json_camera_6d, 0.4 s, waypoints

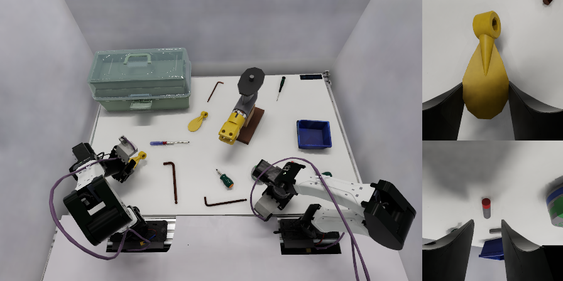R 276 178 935, 16 36 92, -72 -59 36, 34. L -329 103 984, 41 -16 90, 73 64 -22, 52. Camera 946, -2 -50 -87
{"right": {"position": [0.276, 0.178, 0.935], "rotation": [-0.671, 0.721, -0.173, -0.725, -0.589, 0.357], "gripper": 0.034}, "left": {"position": [-0.329, 0.103, 0.984], "rotation": [0.545, -0.749, -0.377, 0.734, 0.644, -0.217], "gripper": 0.052}}

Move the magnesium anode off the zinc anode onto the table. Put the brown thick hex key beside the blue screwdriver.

{"right": {"position": [0.259, 0.144, 0.904], "rotation": [-0.812, 0.546, -0.208, -0.581, -0.721, 0.377], "gripper": 0.081}, "left": {"position": [-0.326, 0.142, 0.991], "rotation": [0.519, -0.818, -0.247, 0.758, 0.574, -0.310], "gripper": 0.076}}
